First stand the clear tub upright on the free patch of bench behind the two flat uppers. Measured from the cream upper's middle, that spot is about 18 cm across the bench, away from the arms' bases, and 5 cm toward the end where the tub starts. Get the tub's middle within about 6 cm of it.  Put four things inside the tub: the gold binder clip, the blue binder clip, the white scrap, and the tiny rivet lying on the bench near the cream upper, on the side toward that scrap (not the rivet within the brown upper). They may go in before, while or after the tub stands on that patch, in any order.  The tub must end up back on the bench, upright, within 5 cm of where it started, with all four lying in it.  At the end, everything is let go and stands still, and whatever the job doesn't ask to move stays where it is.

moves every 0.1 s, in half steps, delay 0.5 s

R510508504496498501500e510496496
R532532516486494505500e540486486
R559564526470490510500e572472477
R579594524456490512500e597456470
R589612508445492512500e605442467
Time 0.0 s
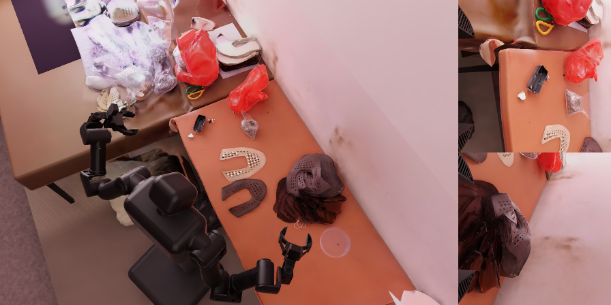C564 R575893345533526591594498467094e486919285 L375895488577558526531501405095e333902399

R589618480436496512500e602430470
R583604450436500509500e589428474
R569578436445502506500e568436481
R544546451465502504500e543458489
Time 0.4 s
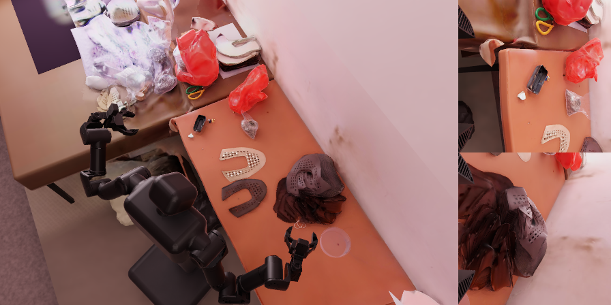C564 R584902347528542587596497471094e495915282 L375895488577558526531501405095e333902399

R517516480487502501500e517482497
R503504497
hold
hold
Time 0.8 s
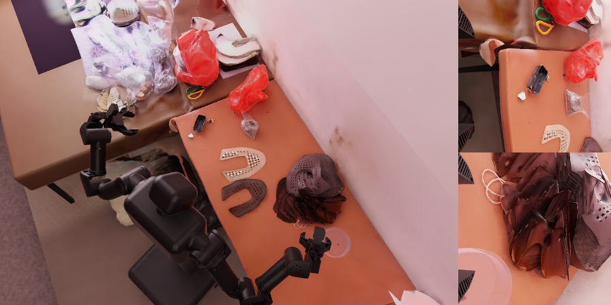C564 R602923340523576561596491474094e514903276 L375895488577558526531501405095e333902399

hold
R503506503500500500460
R506512506500500500460
R507512507500500500460
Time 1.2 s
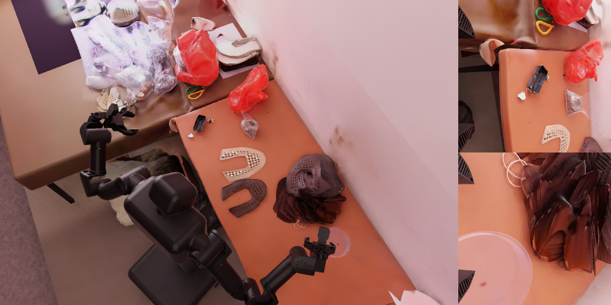C564 R606927336523582552596490474094e518898275 L375895488577558526531501405095e333902399

R507512507500500500460
R507510507500500500472
R506510506500500500482
R506508506500498500492
R504508504
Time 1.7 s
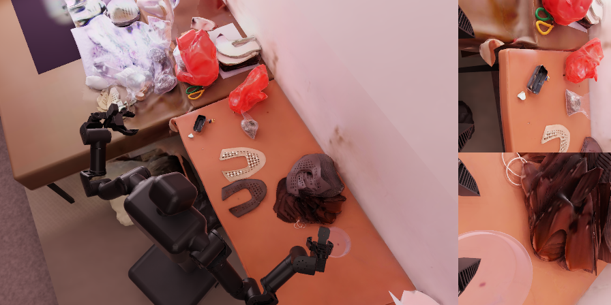C564 R607929337523582552596490474065e519898276 L375895488577558526531501405095e333902399

R506506503
R506506503
R504506504
R504506504
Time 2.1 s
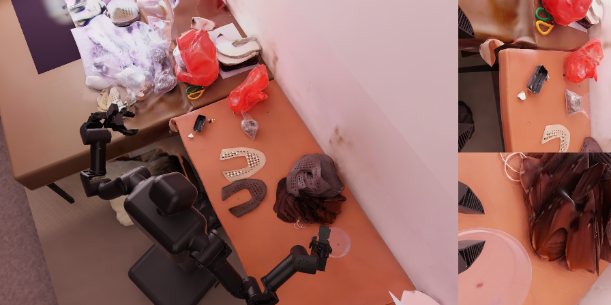C564 R608931338523582552596489474031e519899277 L375895488577558526531501405095e333902399

R506506506
R506508506
R503508506
R504508504
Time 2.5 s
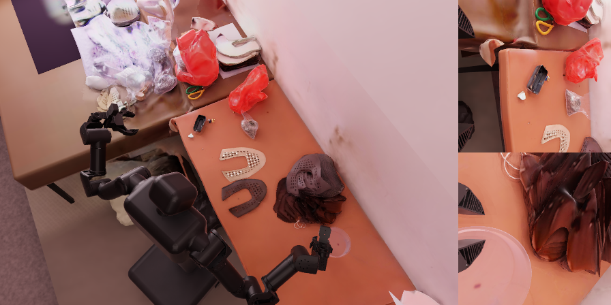C564 R609932338523583552596490475030e520899278 L375895488577558526531501405095e333902399

R504506504
R503504503
hold
hold
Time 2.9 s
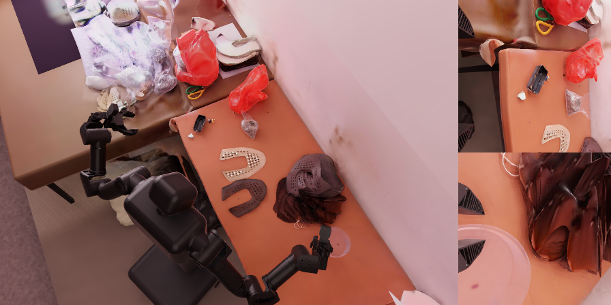C564 R610934339523583552596490475030e520899278 L375895488577558526531501405095e333902399

hold
R501500501500500500495
R500500500500500500495
R500500500500500500491
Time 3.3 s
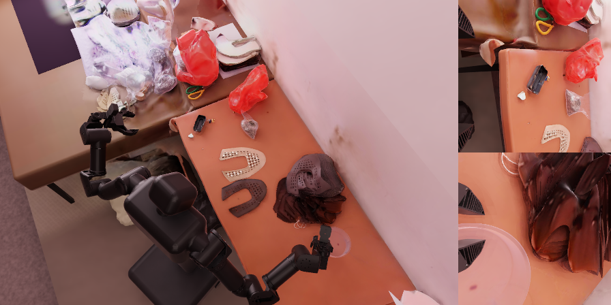C564 R610935340522583552596490475030e520899279 L375895488577558526531501405095e333902399

R500500500500500500491
R500498500500500500491
R500500500500500500491
R500500500500500500491
R500500500500500500493
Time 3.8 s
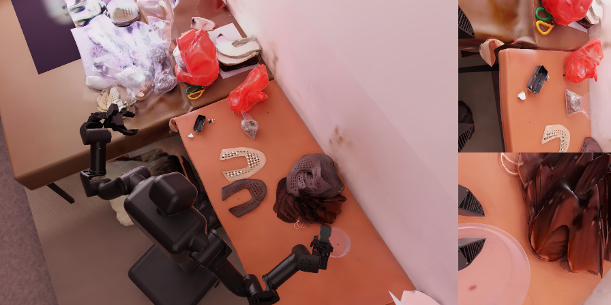C564 R610935340522583552596490475025e520899279 L375895488577558526531501405095e333902399

R500500500500500500494
R500498500500500500495
R500498500500500500495
R500500500500500500495
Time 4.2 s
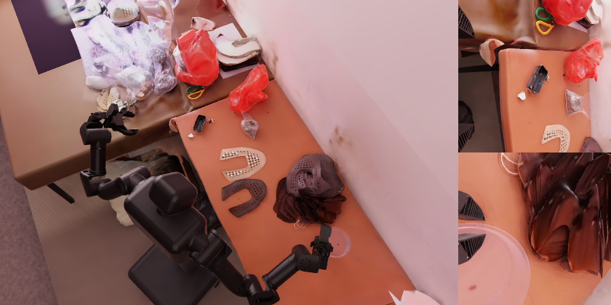C564 R610935340522583552596490475014e520899279 L375895488577558526531501405095e333902399

R500500500500500500495
R500500500500500500495
R500500500500500500506
hold
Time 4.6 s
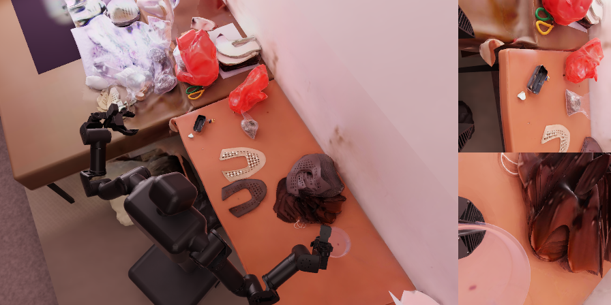C564 R610935340522583552596490475005e520899279 L375895488577558526531501405095e333902399

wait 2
R520450495499504499500e521482505
R557340481496510493500e563438514
R578242463499518484500e588396512
R557270464504518485500e565406504
R523392483503510492500e527456502
R503480500
R499502501
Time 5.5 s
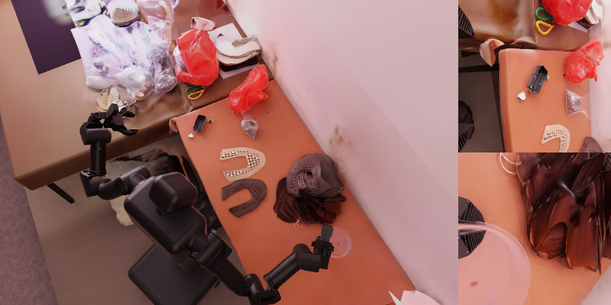C564 R613928338523583550596490473005e523896280 L375895488577558526531501405095e333902399

R499500499
hold
hold
hold
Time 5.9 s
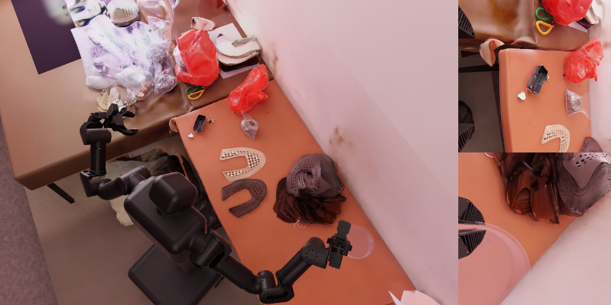C564 R622893333534581548592483464005e534882281 L375895488577558526531501405095e333902399

R497500511501496501500e500502503
R484504546503486503500e503506514
R462510593503474503500e507508527
R440512636503462503500e511510540
R419508666504450501500e513508554
R396500685504442501500e516506562
R372492692504438501500e519500571
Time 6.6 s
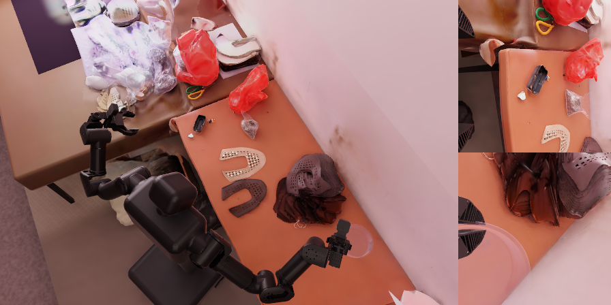C564 R621894335532581549593484466005e535882282 L375895488577558526531501405095e333902399

R350482688504432499500e517494575
R335478672501432496500e516488577
R331476648500434494500e515482575
R333476621499436493500e512478569
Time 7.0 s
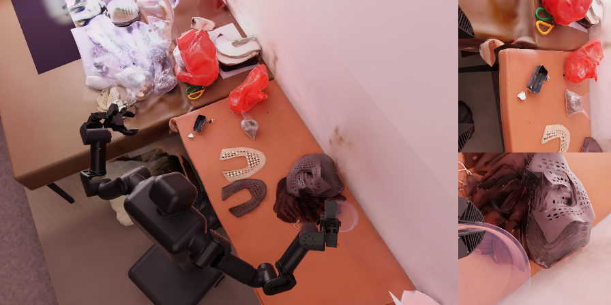C564 R607896364514580559599487495005e537884291 L375895488577558526531501405095e333902399

R349480591497444491500e509476561
R372484566497454491500e508478551
R405490543497466494500e504482538
R443494522499480496500e503488523
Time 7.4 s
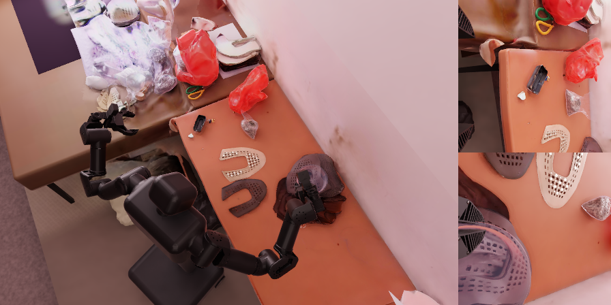C564 R576893401485579560590486541005e540883306 L375895488577558526531501405095e333902399

R479498507499492499500e501494507
R496500501
hold
hold
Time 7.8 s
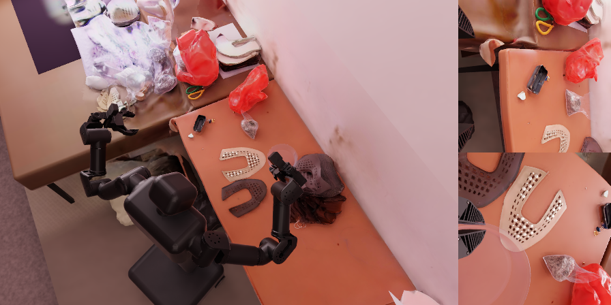C564 R547890419468580550568483571005e542879317 L375895488577558526531501405095e333902399

hold
R503506511501502501500e498502507
R507528541501508504500e494506523
R512560578501516510500e487510546
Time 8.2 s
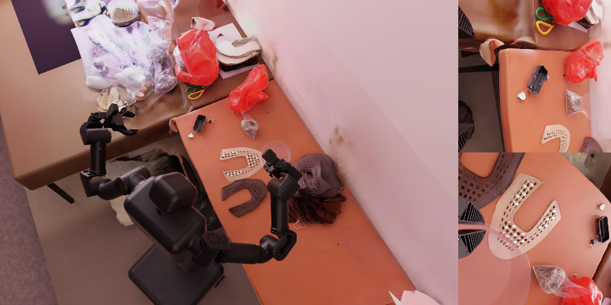C564 R542889420466581547564483575005e542878320 L375895488577558526531501405095e333902399

R513592602498524513500e478514563
R514616609496528513500e472514572
R511630603493528507500e466512577
R513632588490528501500e465508573
R509618567489526497500e465504565
R511594543489520494500e471502551
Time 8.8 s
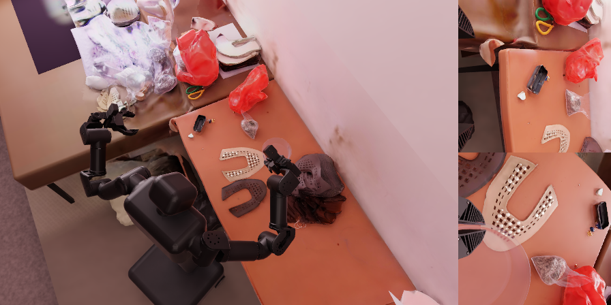C564 R544897432466579552571485569005e540879327 L375895488577558526531501405095e333902399

R507558524493512496500e481500532
R506522509497506497500e493500513
R504504501
hold
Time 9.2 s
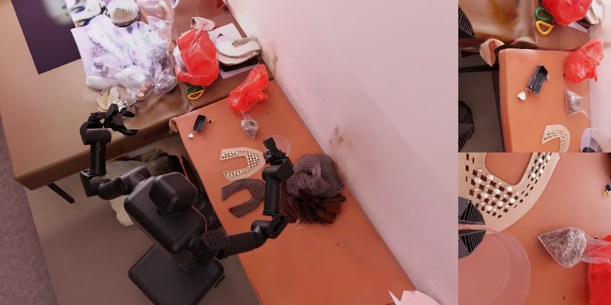C564 R546923453475580555584490554005e533881341 L375895488577558526531501405095e333902399

hold
hold
R503502500
R501506499
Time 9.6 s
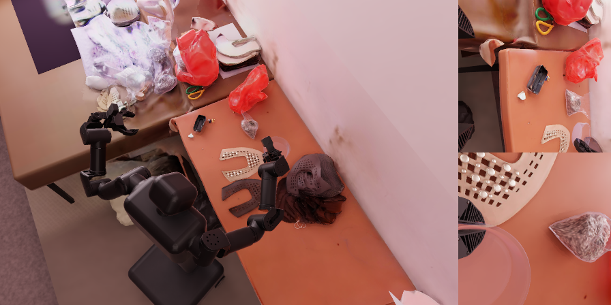C564 R547933457481583553587490548005e530882347 L375895488577558526531501405095e333902399

R500510500
R500512500
R501510499
R501506499
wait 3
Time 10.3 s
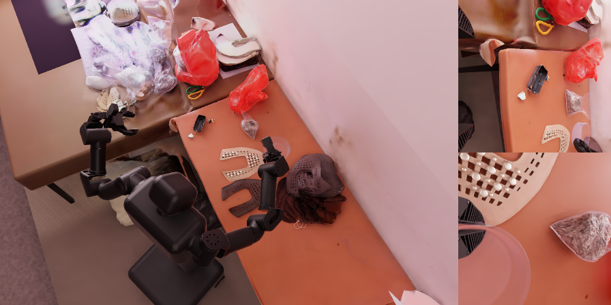C564 R547934458481583553587489548005e529882347 L375895488577558526531501405095e333902399

R500500500500500500539 L500500500500500500460
R500498500500500500539 L500500500500500500460
R500498500500500500530 L500500500500500500460
R500500500500500500512 L500500500500500500469e487488493
L500500500500500500484e487488493
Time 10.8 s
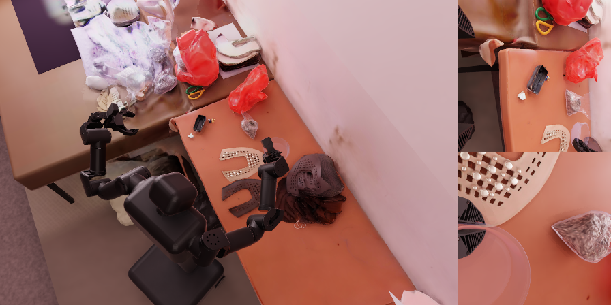C564 R547935457481583553587489548005e529882347 L375895488577558526531501405095e333902399

L497502500500500503492
hold
hold
hold
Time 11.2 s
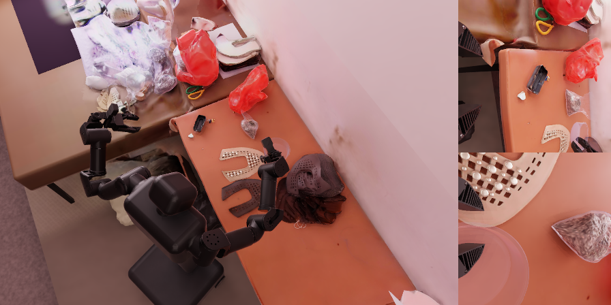C564 R547935457481583553587489548041e529882347 L375895488578557526531501405055e333901399

R516476485501500504500e512494486
R553414446504500510500e540478452
R593342398508502511500e566458410
R602296367513500507500e571442386
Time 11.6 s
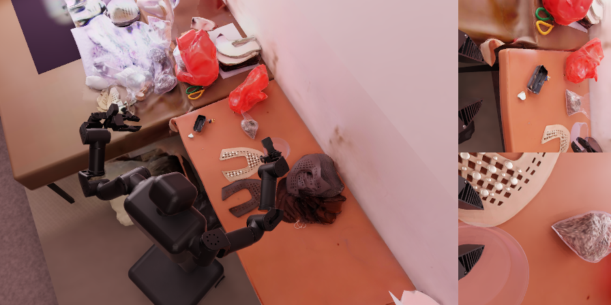C564 R547935457481583553587489548043e530882346 L375895488577558526531501405043e332900398

R574306367514496503500e557444389
R538368404508498500500e532460421
R510446459e512484469
R497490491
hold
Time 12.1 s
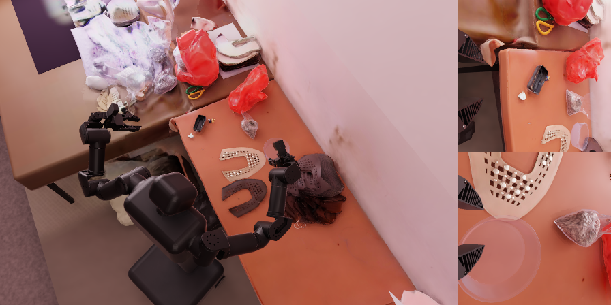C564 R559914442475580555588495548043e537877336 L375895488577558526531502405043e332900398

hold
hold
L499498501e499498501
L500496508500502503500e491488508
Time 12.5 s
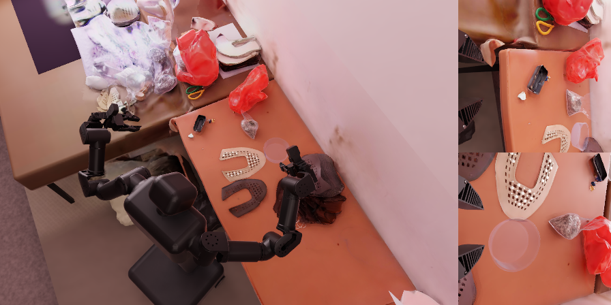C564 R566891427474576559587493549043e544870322 L375895488577558526531502405043e332900398

L500494520500502506500e483474517
L500492528500504508500e476462527
L502492537498506510500e473448535
L508492545497508514500e471436545
L515492553497508517500e474426553
L526492558497508517500e478416561
L535494561497510517500e488410568
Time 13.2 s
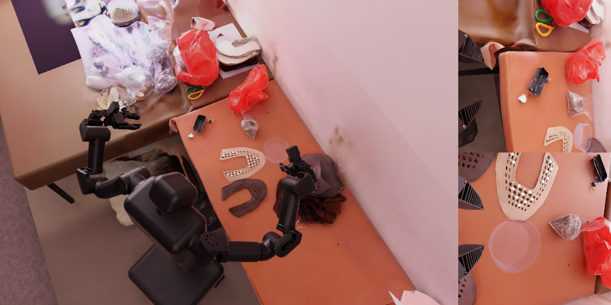C564 R566892426473577559587493549043e544870322 L375893491576560526530503405043e329896401

L546500564496510518500e503408575
L560506564496510518500e517408581
L576514563496510518500e533408585
L588524562496510518500e551414587
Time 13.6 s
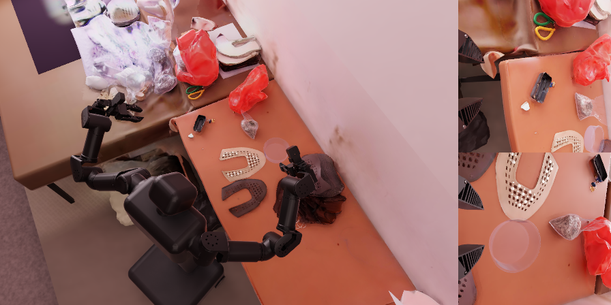C564 R566892426473577559587493549043e544870322 L378890501571567522524506403043e324882411

L601534555496510518500e568424587
L611546548496510518500e582436585
L620556540496510515500e595450580
L625564529494510514500e604462572
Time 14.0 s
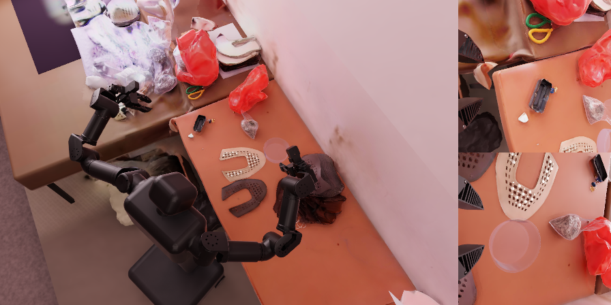C564 R566892426473577559587493549043e544870322 L390889515563576516516507402043e326864427

L626572517496508513500e611476562
L627578507497508511500e611490551
L622584496497508511500e610502541
L616584487497506508500e606510531
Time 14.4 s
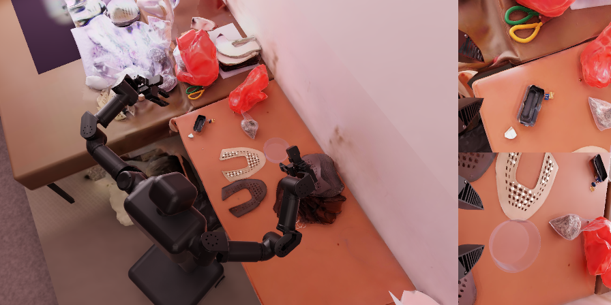C564 R566892426473577559587493549043e544870322 L413896526555583510507507400043e340849444

L605580479497506506500e596516521
L592574474497504506500e586520514
L578564474496504504500e575520508
L563552475e559520504
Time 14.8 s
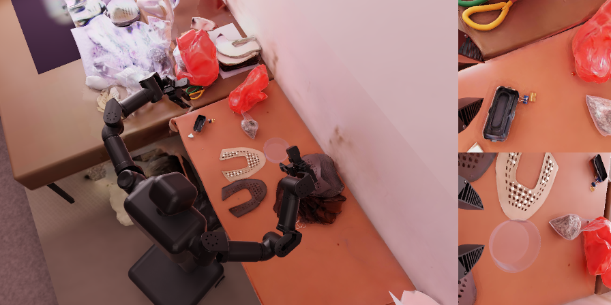C564 R566892426473577559587493549043e544870322 L441910529548587505500506400043e362844456

L541538485e540516501
L524522490499500501500e523510500
L507508499e510502499
hold
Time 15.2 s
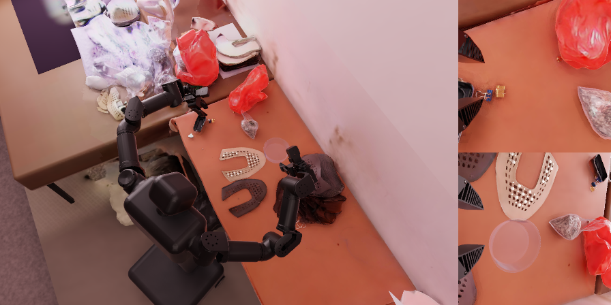C564 R566892426473577559587493549043e544870322 L463925524545589501495504400043e381847461

L497498503
L500496503
L500496503
L500496503
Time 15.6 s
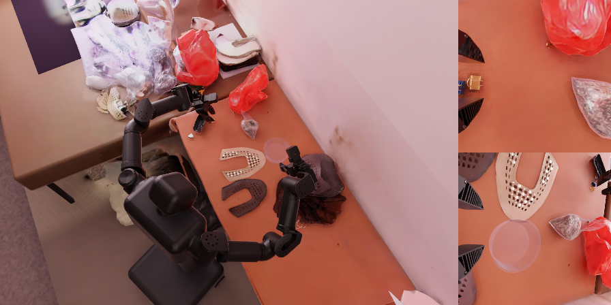C564 R566892426473577559587493549043e544870322 L472932521544590499494502400043e390849461

hold
hold
hold
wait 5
L500516497501502507500e514504500
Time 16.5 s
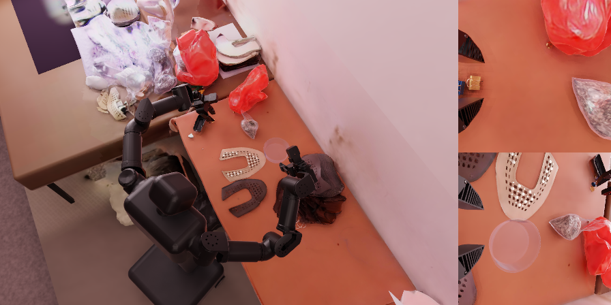C564 R566892426473577559587493549043e544870322 L472932521544590500494503400043e390849461

L502544493501504518500e545512498
L502552487500506520500e554514495
L499532493500502511500e528510498
L496510501
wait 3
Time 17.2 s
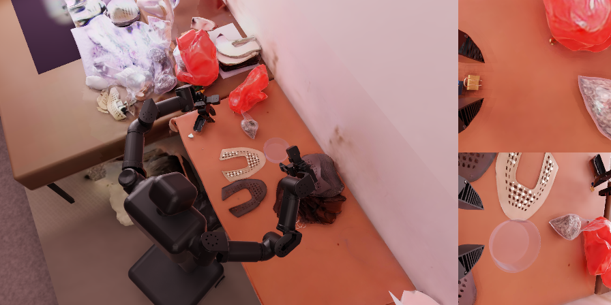C564 R566892426473577559587493549043e544870322 L472936520538593499492503400043e394850461

L500502500500500500460
L500502500500500500460
L500500500500500500467
L499500501500500500482
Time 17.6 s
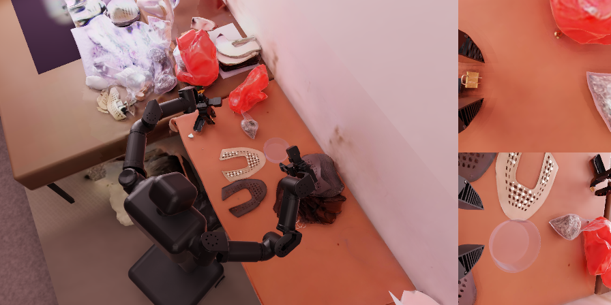C564 R566892426473577559587493549043e544870322 L472939520535594499491502400043e397851460

L499500501500500500482
L500500500500500500482
L500488500
L500476500
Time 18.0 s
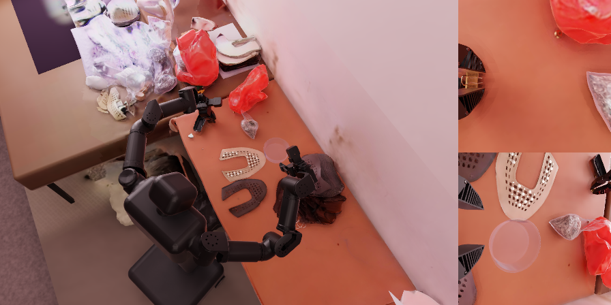C564 R566892426473577559587493549043e544870322 L472939520535594499491502400019e397851460

L499468501
L497470503
L499470501
L499470501
L499468501
L496468501
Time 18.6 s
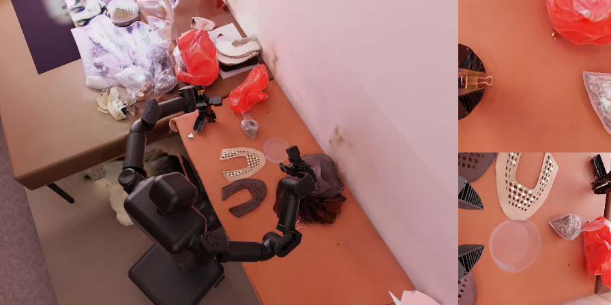C564 R566892426473577559587493549043e544870322 L472936520535594499491502400019e397850461

L499480501
L497494503
hold
hold
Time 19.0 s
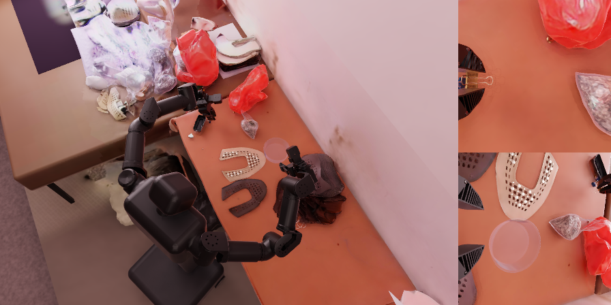C564 R566892426473577559587493549043e544870322 L472930520535594499491502400019e396847461

L519500488501504499490e506498500
L574500456503514489490e517492497
L644494404505528476490e531486495
L680488358505532468490e540480492
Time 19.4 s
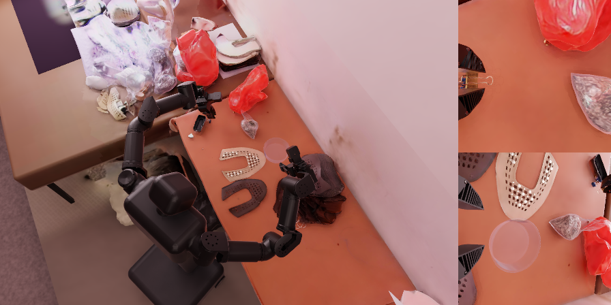C564 R566892426473577559587493549043e544870322 L472927520535594499491502400019e396845460

L682482328502528462490e543476489
L659480320496520465490e544474488
L624482335492512469490e543476486
L584486371492506477490e533480488
L541494424494502489490e520488492
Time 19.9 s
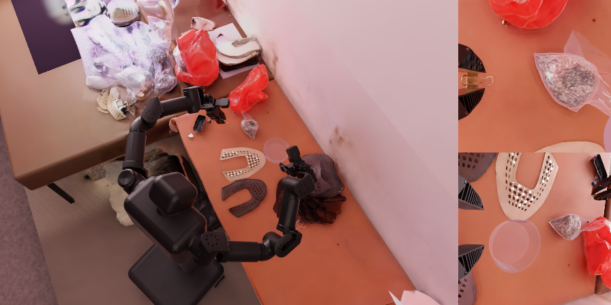C564 R566892426473577559587493549043e544870322 L492926507546589497481507402019e400843460

L515496469e507494496
L503498494
hold
hold
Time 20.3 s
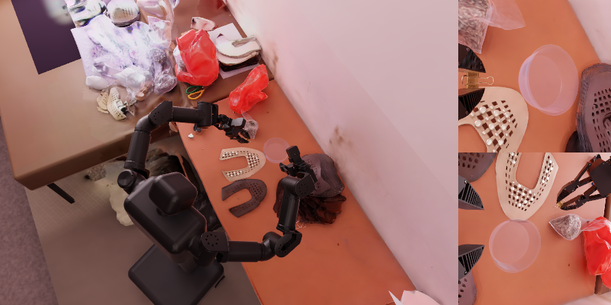C564 R566892426473577559587493549043e544870322 L523921473567574488472510404019e408839457

hold
L517498500503498497490e510506499
L555498505506492492490e533524493
L602500504510486485490e560550484
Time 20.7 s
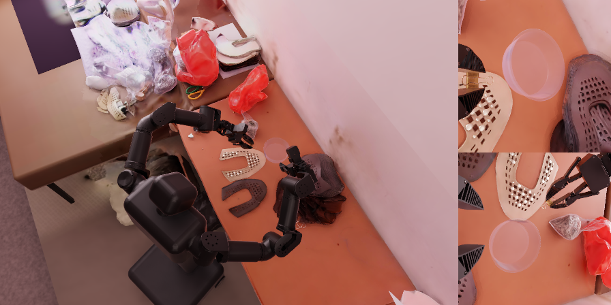C564 R566892426473577559587493549043e544870322 L527921467569571487472509404019e411838456

L632506500510478479490e581574471
L639512493503470477490e587590457
L623526492496462479490e584600446
L596544496490456481490e573602437
L559562498486458488490e557592436
L528568498485464496490e539572445
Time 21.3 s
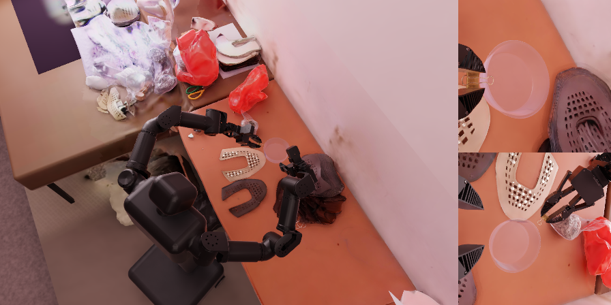C564 R566892426473577559587493549043e544870322 L542920469575566498481518403019e418844454

L508550500487476498490e522544465
L501524499494492500490e507518487
L499506504
hold
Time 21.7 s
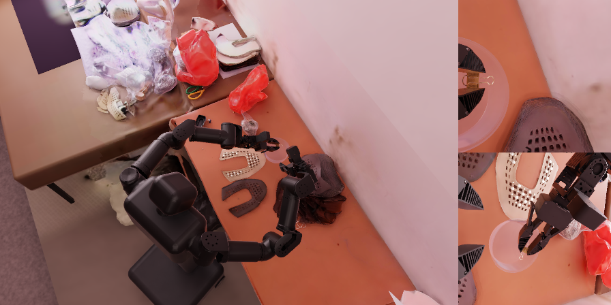C564 R566892426473577559587493549043e544870322 L565925468582554519511518402019e434862443

hold
hold
L500498500500500500522
L500498500500500500522
